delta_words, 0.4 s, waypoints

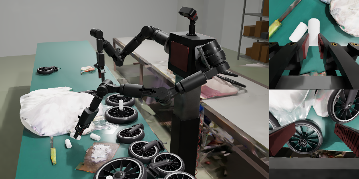R -256 708 2153, 1 100 0, -34 1 94, 86. L -336 844 1524, -46 86 21, 54 8 84, 20. Camera 897, 0 34 94, 100 0 0

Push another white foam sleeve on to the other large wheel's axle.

L right 4 up 18 near 1 tipnear 1 close 6
